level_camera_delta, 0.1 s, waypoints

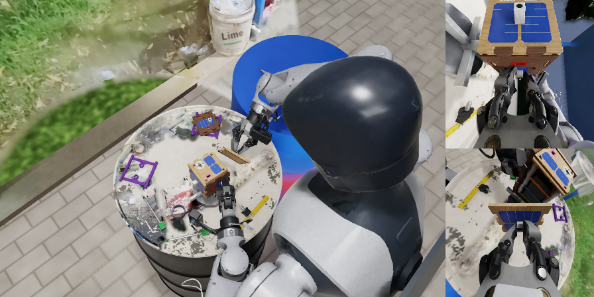R 46 1078 637, -51 50 -71, -85 -43 30, 12. L 11 1060 508, -10 1 99, -1 -100 1, 12. Camera 1192, 0 86 52, 100 0 0

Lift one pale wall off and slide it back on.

R497491486466534488488 L499500499500500500488
